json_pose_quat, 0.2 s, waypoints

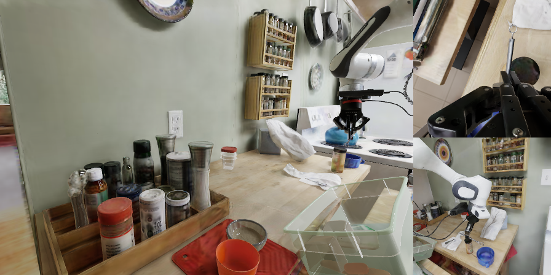R 274 -221 154, -18 33 -93, 93 38 -4, 5. Camera 51 773 310, 74 -65 -19, -66 -75 1
{"arm": {"position": [0.274, -0.221, 0.154], "rotation": [0.168, -0.551, -0.813, -0.087], "gripper": 0.005}}

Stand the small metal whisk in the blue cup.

{"arm": {"position": [0.257, -0.257, 0.149], "rotation": [0.193, -0.496, -0.839, -0.110], "gripper": 0.000}}
